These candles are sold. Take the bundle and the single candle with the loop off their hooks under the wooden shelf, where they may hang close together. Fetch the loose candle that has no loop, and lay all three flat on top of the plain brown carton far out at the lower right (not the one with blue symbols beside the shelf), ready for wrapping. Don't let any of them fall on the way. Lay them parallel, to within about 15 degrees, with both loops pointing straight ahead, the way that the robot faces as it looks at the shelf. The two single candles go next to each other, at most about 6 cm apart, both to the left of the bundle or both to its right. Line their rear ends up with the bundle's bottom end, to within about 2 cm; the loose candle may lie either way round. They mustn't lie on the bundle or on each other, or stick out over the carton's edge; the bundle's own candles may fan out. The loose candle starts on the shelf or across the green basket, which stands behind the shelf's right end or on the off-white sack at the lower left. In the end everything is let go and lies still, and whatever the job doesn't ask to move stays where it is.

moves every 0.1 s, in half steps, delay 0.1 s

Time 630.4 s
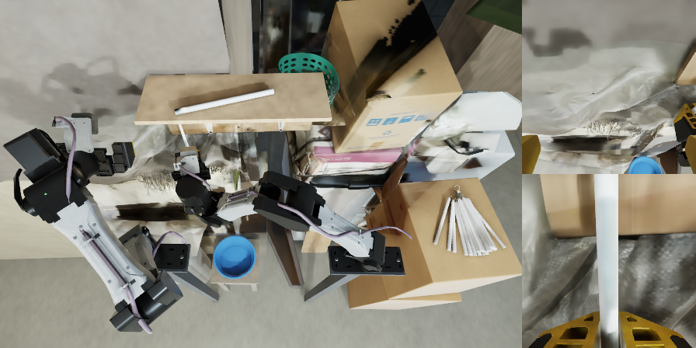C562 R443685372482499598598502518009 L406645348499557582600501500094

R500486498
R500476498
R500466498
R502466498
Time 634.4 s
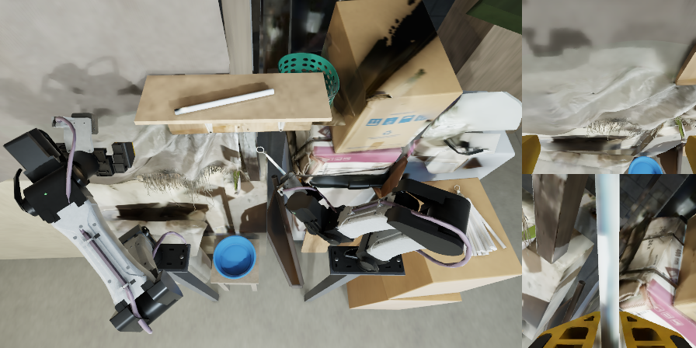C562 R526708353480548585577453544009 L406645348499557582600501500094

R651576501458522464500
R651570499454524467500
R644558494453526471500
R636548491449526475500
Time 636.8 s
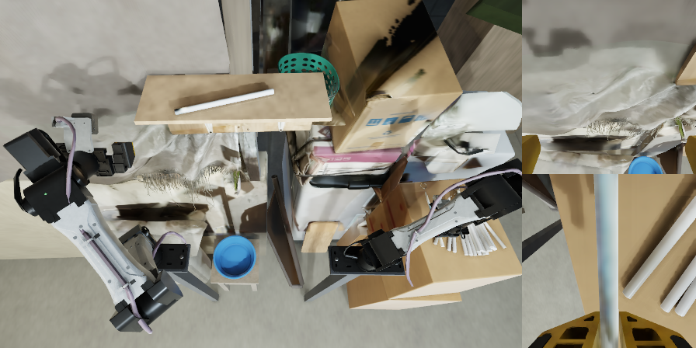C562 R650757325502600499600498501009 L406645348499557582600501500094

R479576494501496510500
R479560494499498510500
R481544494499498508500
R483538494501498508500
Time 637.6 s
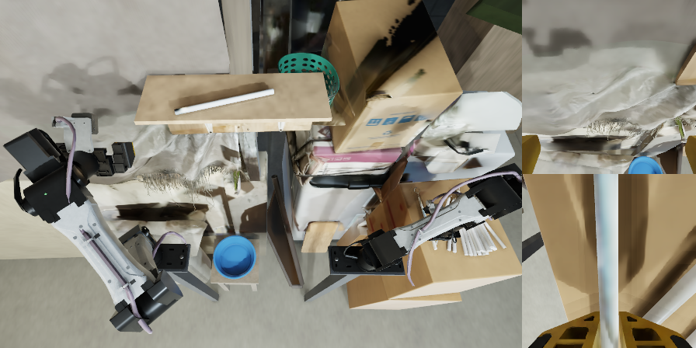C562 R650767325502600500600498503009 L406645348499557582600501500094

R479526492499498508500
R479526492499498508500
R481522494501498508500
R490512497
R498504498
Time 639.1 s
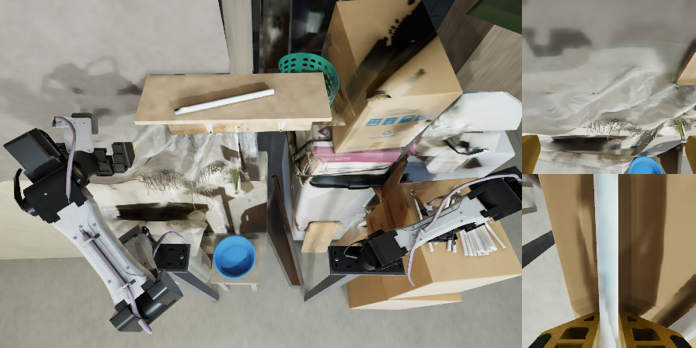C562 R648770324493600501600507504009 L406645348499557582600501500094

R592496496498502486500
R606496496498502480500
R610496496497500474500
R616496495496500468500
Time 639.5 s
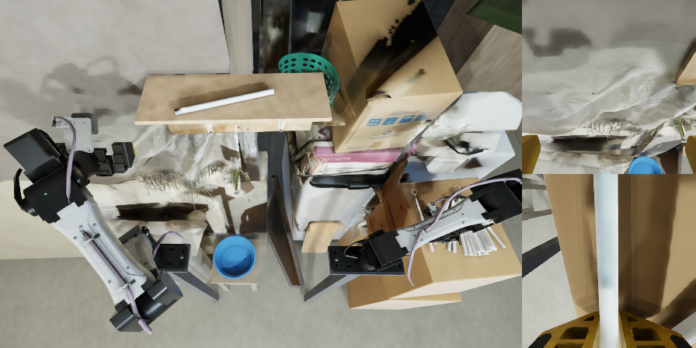C562 R648769324483599502598517504009 L406645348499557582600501500094

R614496495496500466500
R614496495494500462500
R614496495494500462500
R614496495494500460500
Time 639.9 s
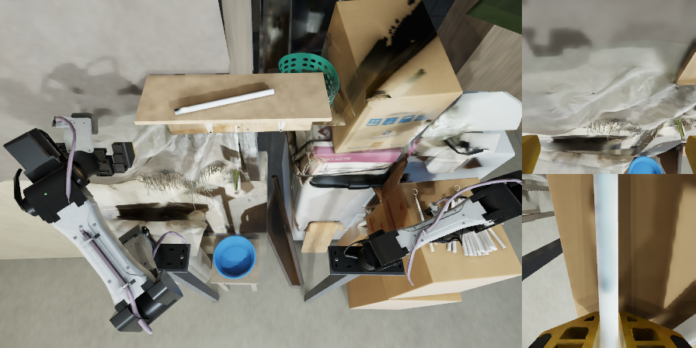C562 R648769324480598503598520504009 L406645348499557582600501500094

R614496495494500460500
R614496495494500460500
R614496495494500460500
R614496495494500460500
R614496495494500460500
R614496495494500460500
R614496495494500460500
R614496495494500460500
R614496495494500460500
R500500500500500500500
hold
R496500500
hold
R496496496497500492500
R494492497497498488500
R491486491496496478500
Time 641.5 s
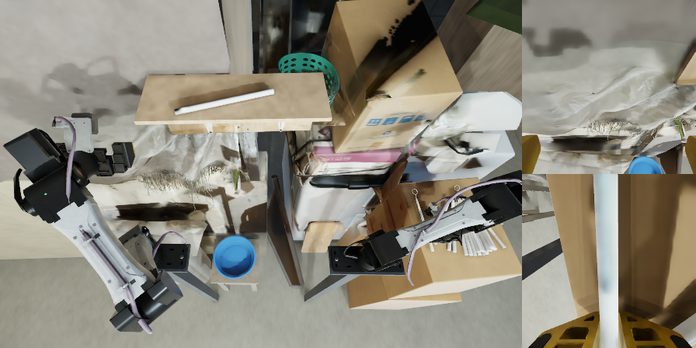C562 R648769324482598503598518504009 L406645348499557582600501500094

R490482485493496471500
R490484483491496473500
R490486481488498481500
R490486485489498489500
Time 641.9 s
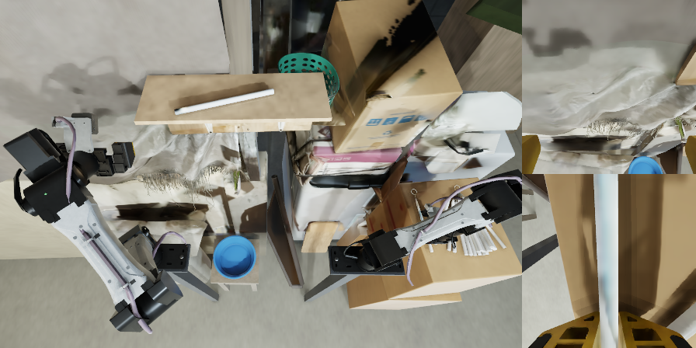C562 R648770324496600506600504505009 L406645348499557582600501500094

R491486487489500493500
R491486487490500497500
R491486487490500497500
R491486487490500497500
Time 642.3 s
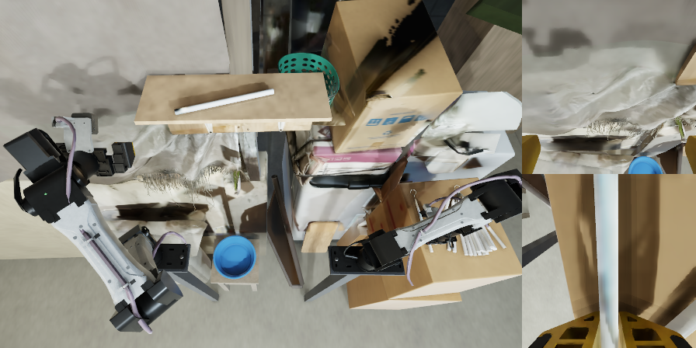C562 R648770324499600505600501506009 L406645348499557582600501500094

R491486487490500497500
R499486494492500497500
R504486504
R507488507
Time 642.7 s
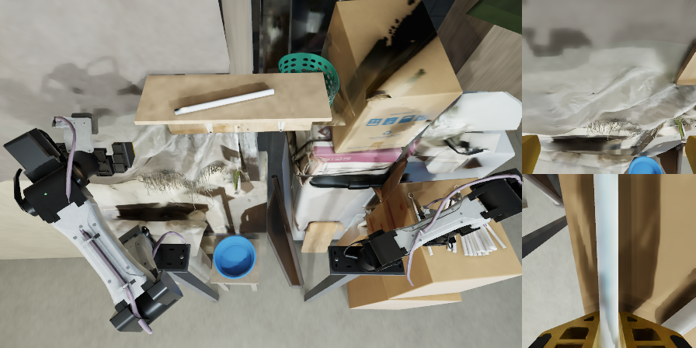C562 R646769321500600499600500506009 L406645348499557582600501500094

R500494504
hold
R496502500
hold
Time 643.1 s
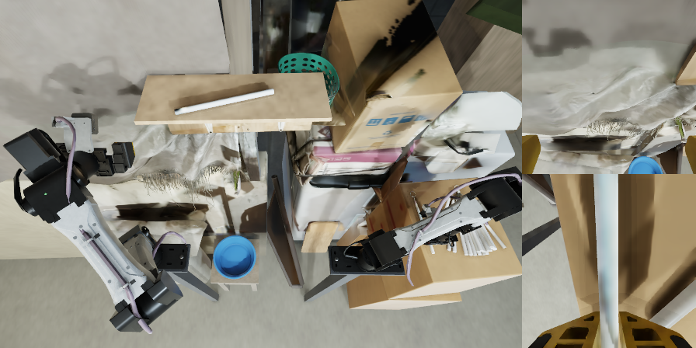C562 R647768322501600499600499506009 L406645348499557582600501500094

hold
hold
R498504502502500502490
R498506502
R498510502
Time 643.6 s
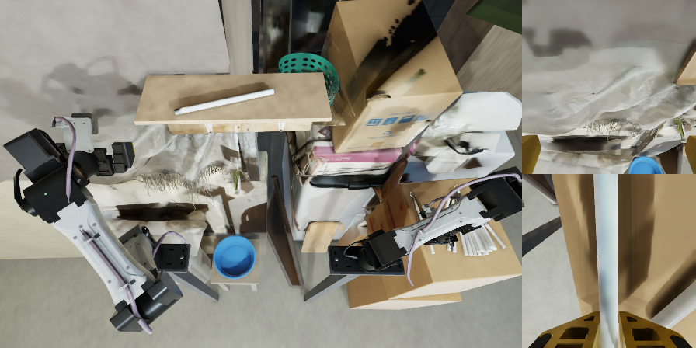C562 R647768322501600499600499506009 L406645348499557582600501500094

R498512502
R498512502502500502517
R498512502502500502517
R498512502502500502513
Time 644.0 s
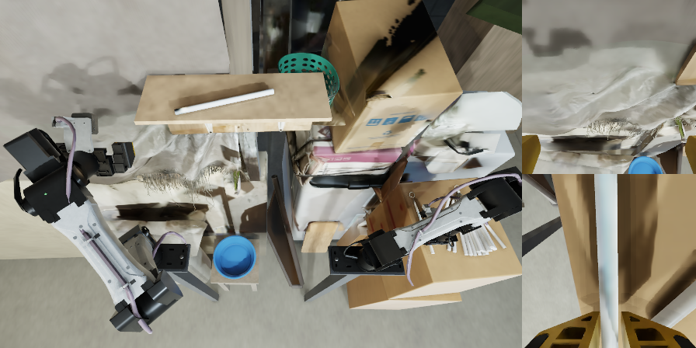C562 R647768322501600499600499506018 L406645348499557582600501500094

R498512502
R496512500
R498510500
R502494500
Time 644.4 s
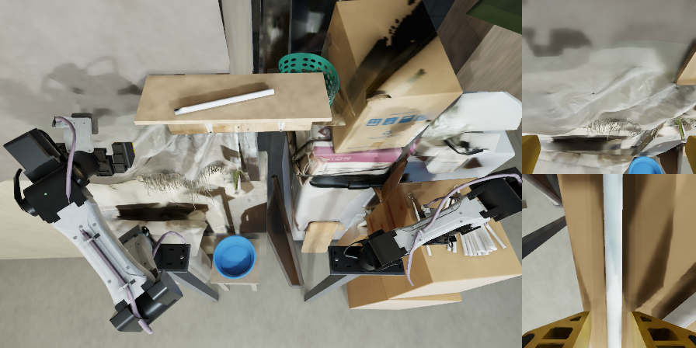C562 R646769322500600500600501506025 L406645348499557582600501500094

R508478501
R510444501
R514412500
R515372506501500494500
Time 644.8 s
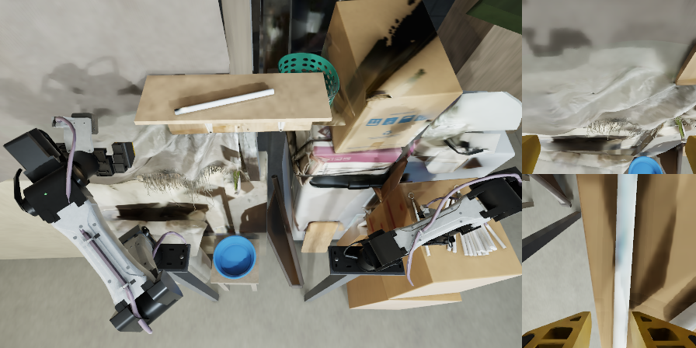C562 R645766321497600499600503506025 L406645348499557582600501500094

R501354508502498496500
R486342516
R479336526505498493500
R474334537511500489500
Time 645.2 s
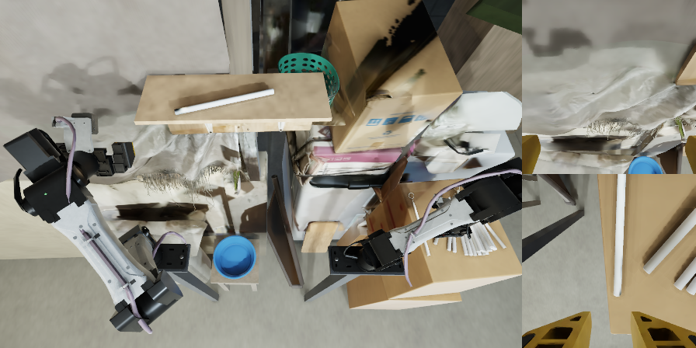C562 R644743323496600499600504507025 L406645348499557582600501500094

R470332542515502486500
R462336542517502486500
R461336547521502486500
R457334549526502483500
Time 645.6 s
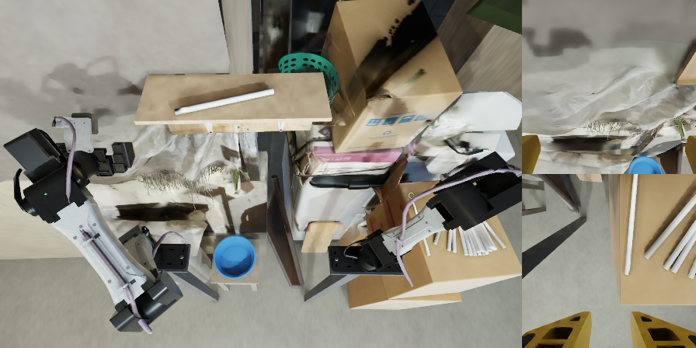C562 R637716328499600504600501508025 L406645348499557582600501500094

R451334550528502483500
R437338545530502485500
R428344544533500486500
R416348538537498488506
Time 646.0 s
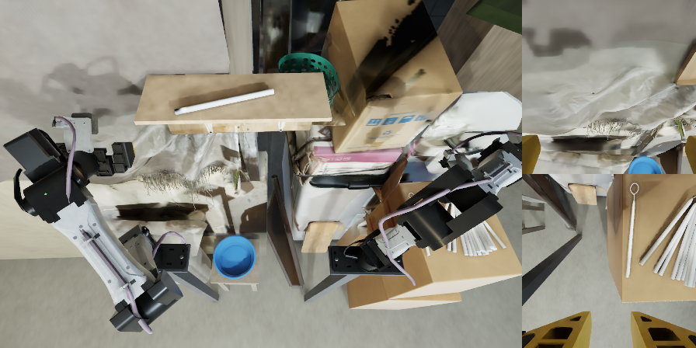C562 R627690335505599516599493510025 L406645348499557582600501500094

R407352534539496490506
R396356528540492494505
R390360522542488495500
R381366517542484499500
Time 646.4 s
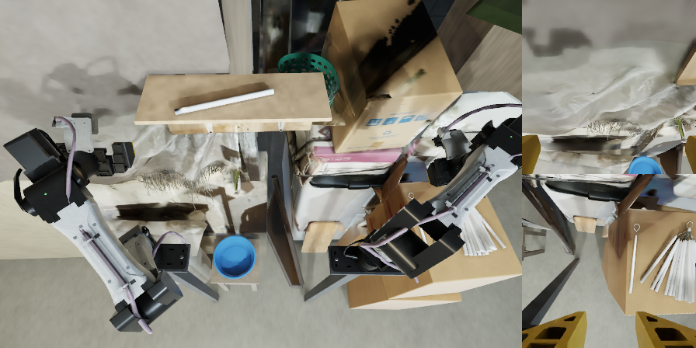C562 R611666339508594534598486514031 L406645348499557582600501500094

R377370514545480503500
R372372510545474509500
R370376508544470513500
R366376511542462519506
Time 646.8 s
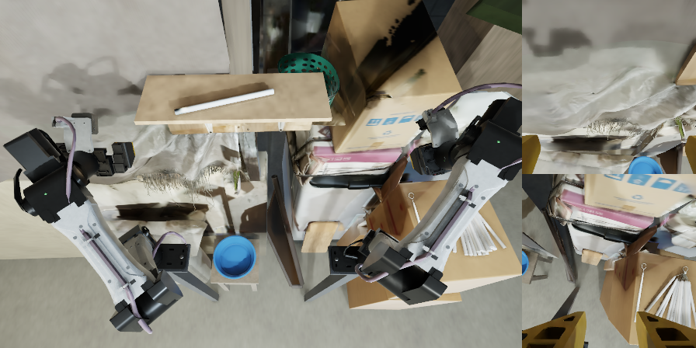C562 R590645341502584555595482525032 L406645348499557582600501500094

R364376511539456524506
R364384523533448529505
R363392535526444531500
R363408551518442532500
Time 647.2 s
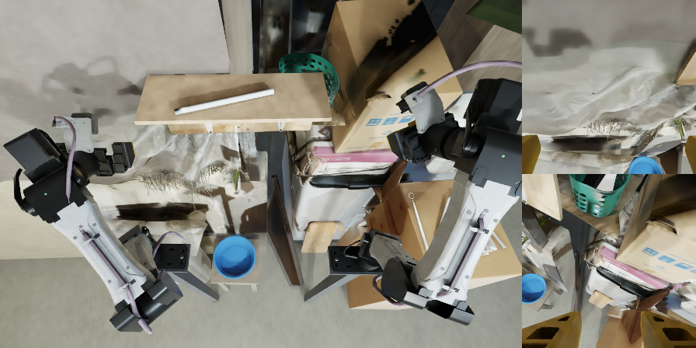C562 R568624345476568569585481548038 L406645348499557582600501500094

R362416562513444531500
R356436562505446528505
R352448559503448526505
R348462549500452522500
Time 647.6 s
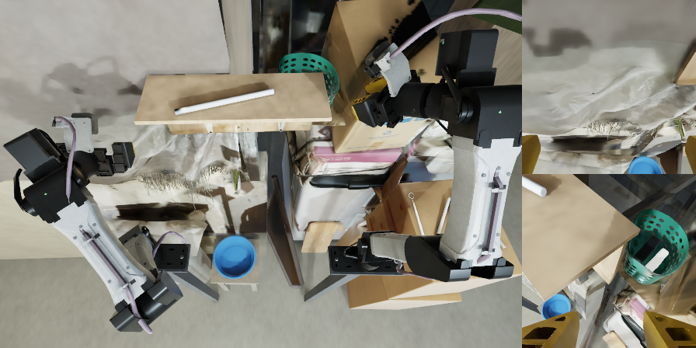C562 R544611357443558559565488575042 L406645348499557582600501500094

R344474543498454518500
R342480524498454518500
R339488514498456516500
R342494491496458515500
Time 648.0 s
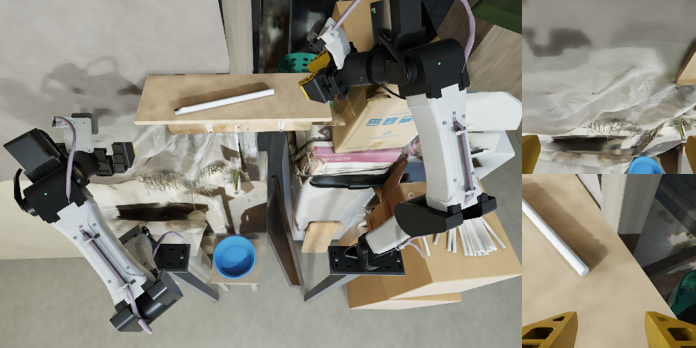C562 R516609367424553538541494591043 L406645348499557582600501500094

R344496475496458515500
R376486453498464514500
R403476440497470512500
R443468444499480510500
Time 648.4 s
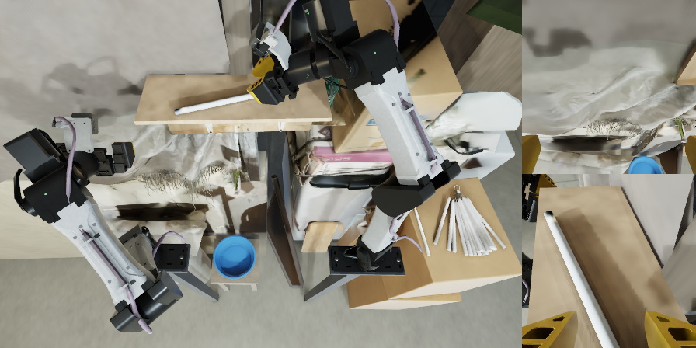C562 R490611364415549517519498598043 L406645348499557582600501500094

R467468455499486510500
R489478475499494506500
R494486487
R499490490
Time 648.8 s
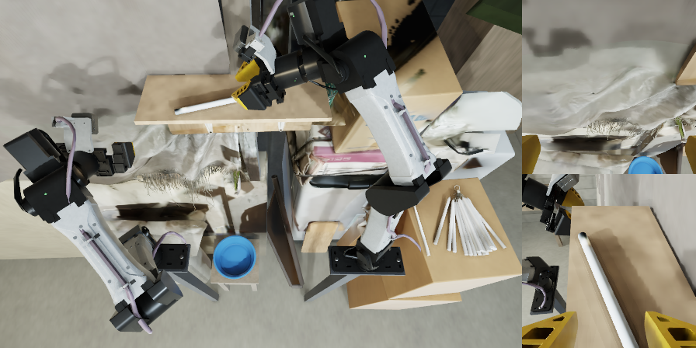C562 R484608358412546511511499599043 L406645348499557582600501500094

R499494492
R499494492
R499494492
R501494492
R502494496
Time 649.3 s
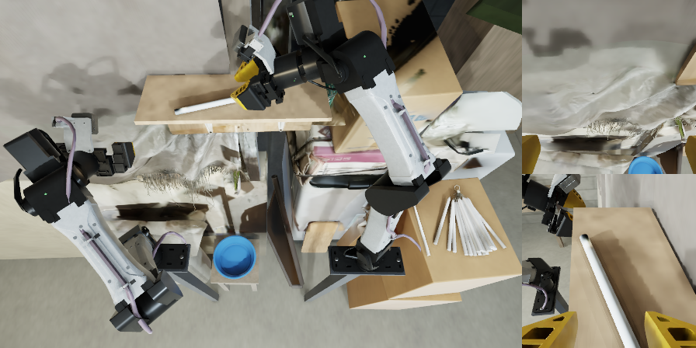C562 R484608358412546510511500599043 L406645348499557582600501500094

R502494496
R502494496
R502494496
R504494498
R504494498
R504494498
R504496498
R504496498
R504496498
R502496498
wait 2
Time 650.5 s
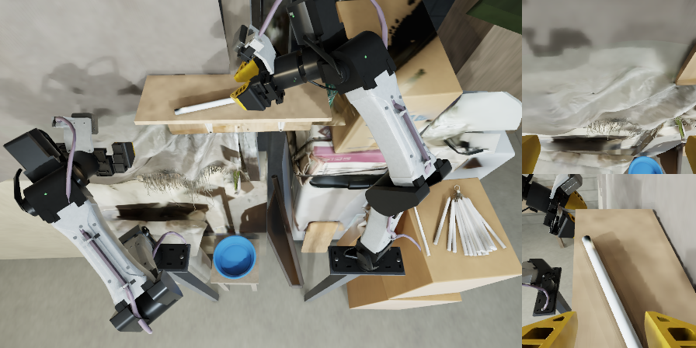C562 R484607357411545510511500599043 L406645348499557582600501500094

hold
R496506502500500498505
R490512503500498496505
R477530509497498490508
R462552516494496485506
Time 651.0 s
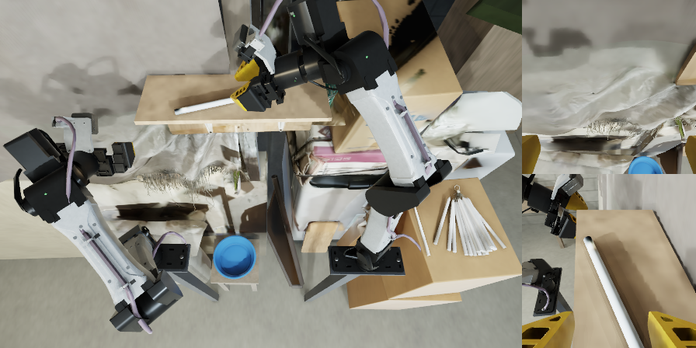C562 R484606356411545510510500599049 L406645348499557582600501500094

R451572528492498479506
R449582534493500477500
R461566528498502480500
R472550521500502484500
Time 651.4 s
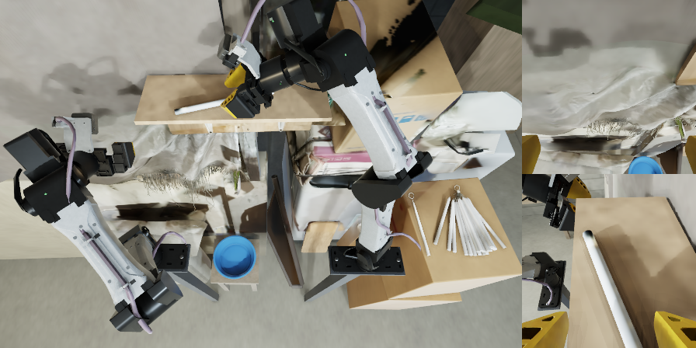C562 R478613357415552505508504600056 L406645348499557582600501500094

R482536518503502488500
R484534518501502490500
R486534520501502490500
R486534518499502490500
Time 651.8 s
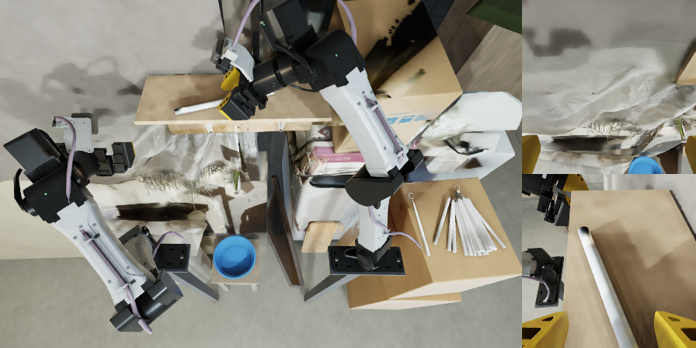C562 R476615357416554505508503600056 L406645348499557582600501500094

R488532517499502492500
R490532517499500492500
R490532517499500492500
R490530517499500492500
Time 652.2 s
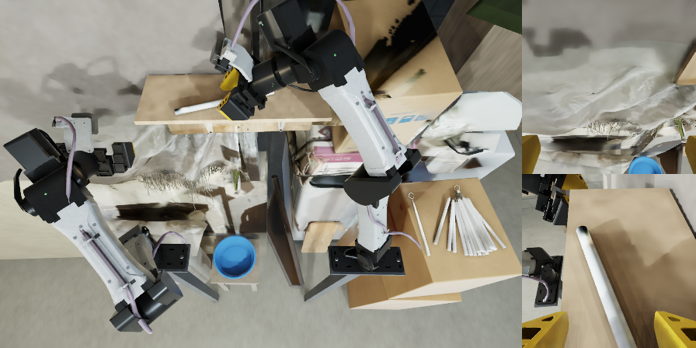C562 R476616358416555505508503600056 L406645348499557582600501500094

R492526515499502492500
R495516509
R498504502
hold
